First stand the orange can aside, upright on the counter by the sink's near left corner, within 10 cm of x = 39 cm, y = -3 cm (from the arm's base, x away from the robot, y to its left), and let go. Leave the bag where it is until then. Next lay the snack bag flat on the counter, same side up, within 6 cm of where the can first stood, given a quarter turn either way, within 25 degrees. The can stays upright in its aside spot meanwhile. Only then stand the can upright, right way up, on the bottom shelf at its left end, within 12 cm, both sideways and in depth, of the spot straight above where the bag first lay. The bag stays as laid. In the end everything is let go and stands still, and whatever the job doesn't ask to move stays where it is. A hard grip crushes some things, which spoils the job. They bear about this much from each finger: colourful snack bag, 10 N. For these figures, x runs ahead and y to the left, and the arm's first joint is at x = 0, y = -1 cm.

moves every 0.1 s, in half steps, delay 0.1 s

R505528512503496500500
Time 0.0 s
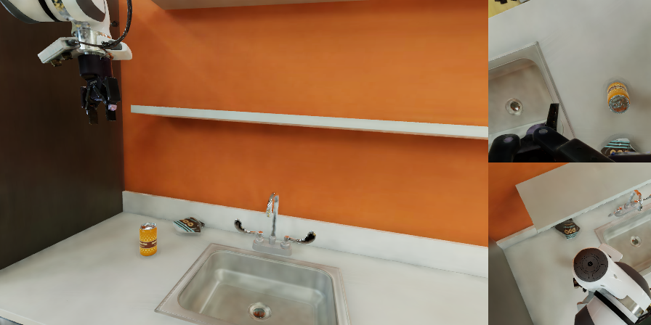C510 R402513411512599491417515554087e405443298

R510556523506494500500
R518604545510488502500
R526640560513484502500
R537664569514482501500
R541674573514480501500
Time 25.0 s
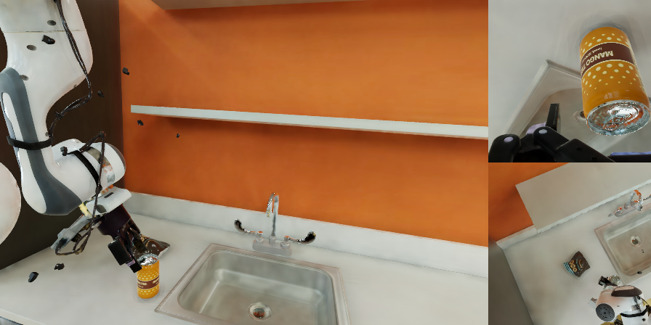C510 R434603397547587511475501597087e409449326

R511538512
R501518510502500506500
R497506508502500506500
R497502505502500506500
R498502501502500506500
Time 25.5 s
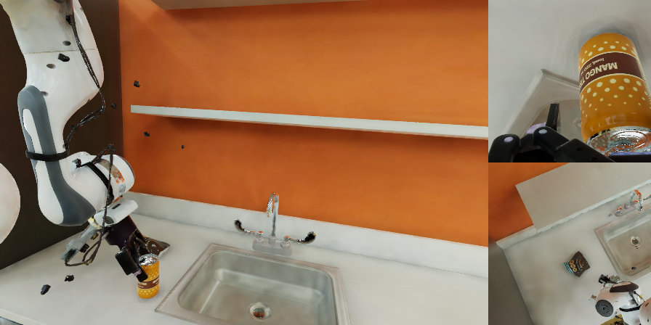C510 R436609399547588511475502597087e408453334

hold
hold
hold
R499502496
R497502497
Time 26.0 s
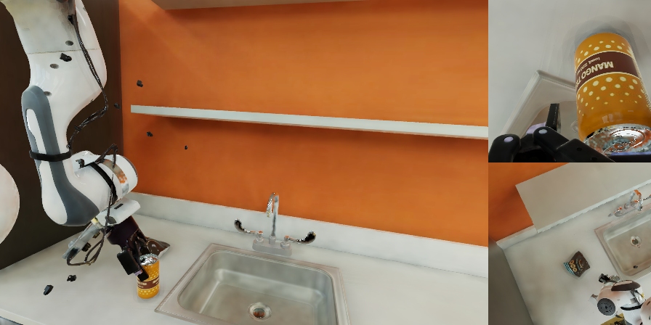C510 R436609399545588512475500597087e409453334

R499502496
R497500497
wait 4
R499498498500500500460
R499498498500500500460
R499498498500500500460
R497498500500500500460
R497498500500500500465
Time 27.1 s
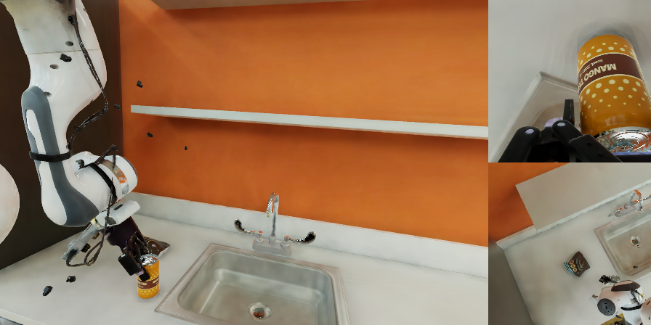C510 R436609399545588511475500597062e409454334

R498498501500500500472
R498498501500500500472
R498498501500500500472
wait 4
R498464501
R498432501
R499376508500496500490
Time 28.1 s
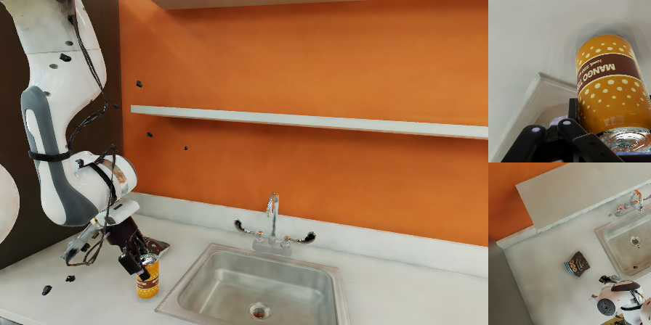C510 R435608399545589511475500597058e409453332

R503330513499490498490
R504302523499478498490
R504290529499466498490
R504292531497460500490
R503300534497458500490
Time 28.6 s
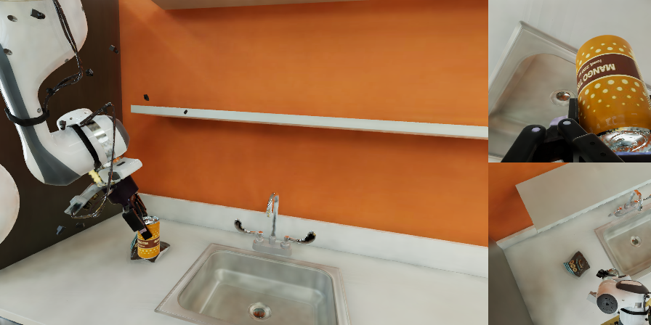C510 R434581408543589517465499594058e413445311

R503306537497456500490
R504308547496456498490
R502308554496456498490
R499308559496456498490
R496308562496456498490
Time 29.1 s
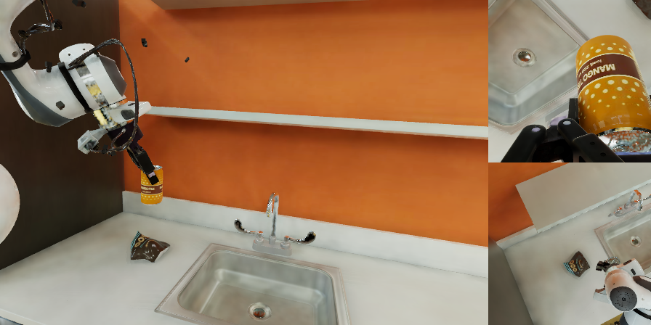C510 R433546417536589528440498580058e418443289

R496310565495456497490
R497312566493456498490
R500314569493456498490
R500314572493456498490
R501314574493456498490
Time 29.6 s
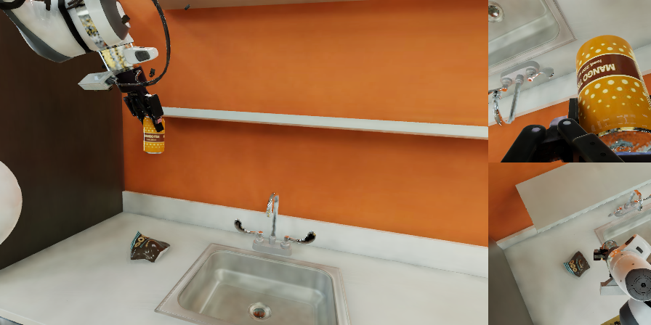C510 R430511427526589537420499560058e420444284

R502318587493454498490
R504324601493452498490
R511358624493462498490
R516388646493472495490
R522434664495484494490
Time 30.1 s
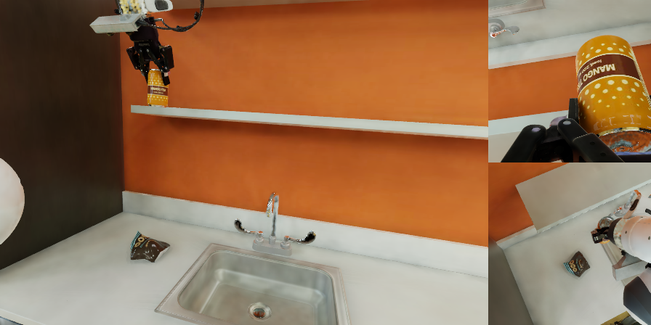C510 R430480439513589543407497536058e419444293

R524464676493492492490
R528486680493496492490
R534494681495498491490
R539504668496500490490
R538510655498500491490
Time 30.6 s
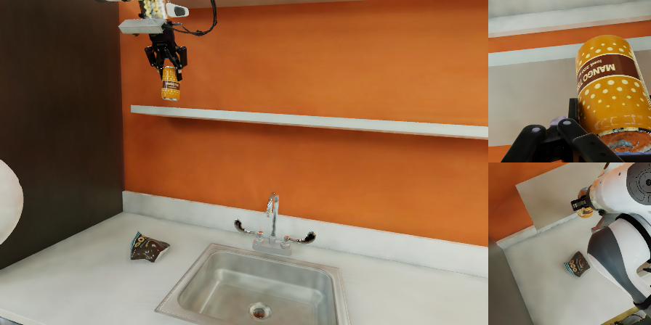C510 R432475465511590542405496531058e412448320

R530524615498500491490
R522532579499498493490
R514530546498498494490
R510520526
R510508518
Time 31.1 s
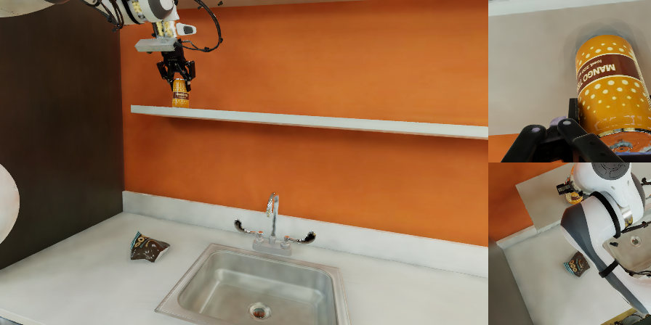C510 R436481481514590541405500532058e410457339

R510508515
R510508515
R510508515
R510508515
R510508515
R510508515
R509508513
R506508510
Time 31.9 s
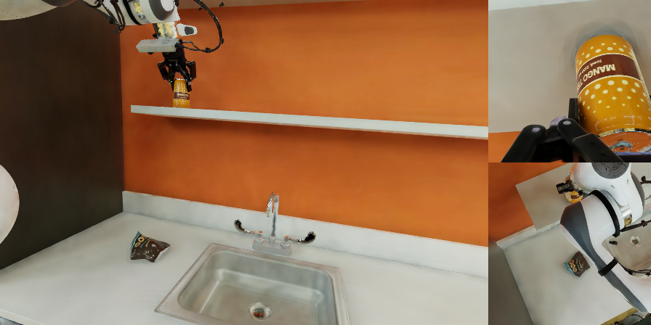C510 R436482482513590541405500531058e410457340

R504508505
R500506500
R500506497
R499506496
R499506496498500501529
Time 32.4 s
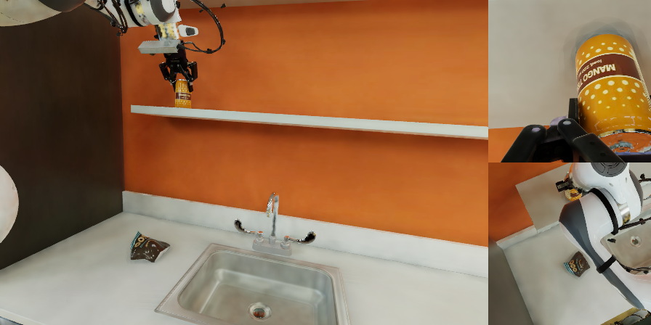C510 R437482483514590542405500531058e410459342

R498506494498500501529
R498506494498500501529
R498500494498500501521
R491464478500500500512
R488430465
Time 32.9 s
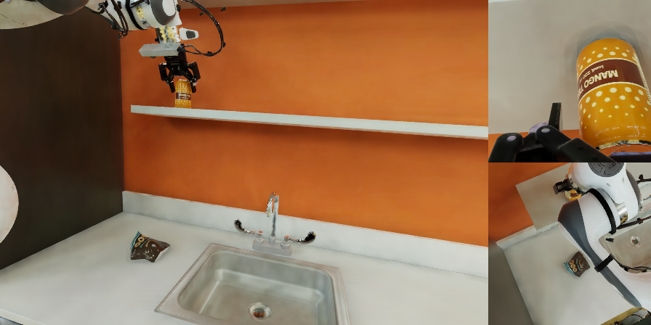C510 R437484484514590540405501531086e410459342

R479402433
R472388408
R470404393
R469430386
R477466411
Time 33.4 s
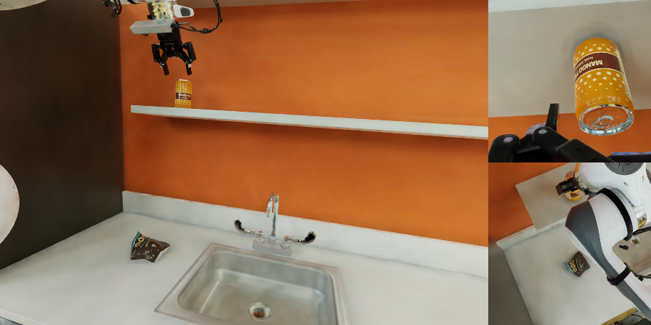C510 R434469474513590542405500530087e410455336

R486492438
R495506461
R500510476
R501508483
R500502484
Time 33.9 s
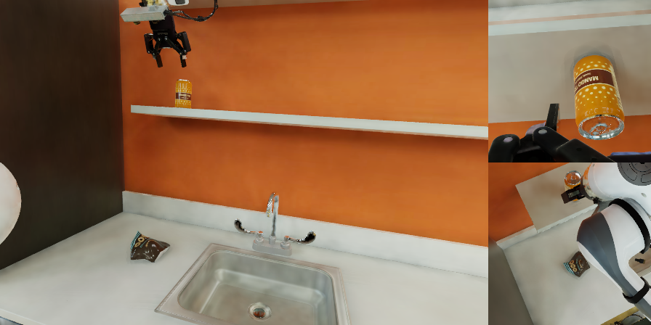C510 R432466466513591540404500530087e410450328

R498496489
R498494491
R502496496
hold
R503502503
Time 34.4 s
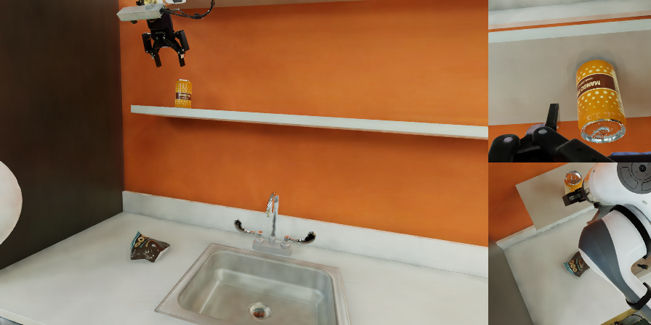C510 R431466464514590541405501531087e410449325

R501502504
R501500504
R501498504
R501498504
R501498504
R501498504
R501498504
R501498504
R501498504
R501498504
R501498504
R501498504
R501498504
hold
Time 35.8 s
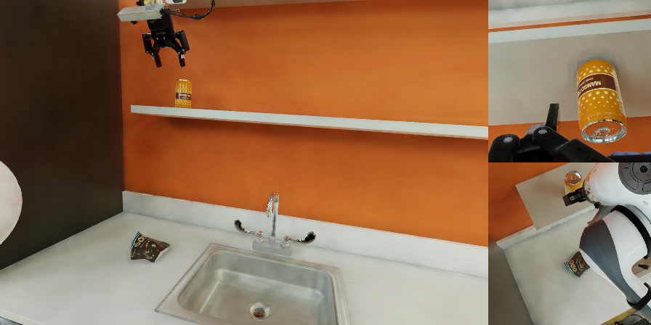C510 R431466464514590541405501531087e410449325

hold
hold
hold
hold
hold
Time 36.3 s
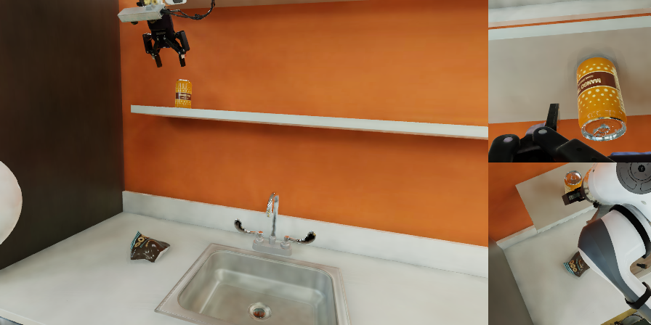C510 R431466465515590541405501532087e410449325

hold
hold
hold
hold
hold
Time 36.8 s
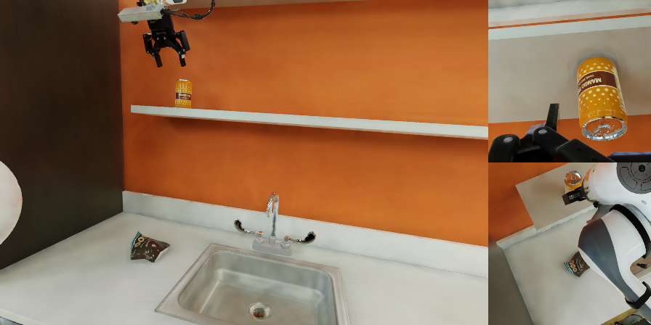C510 R432466465515590541405501532087e410449325

hold
hold
hold
hold
hold
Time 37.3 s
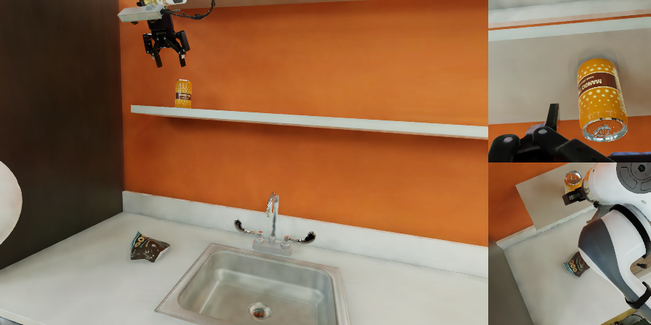C510 R432466465515590541405501532087e410449325

done
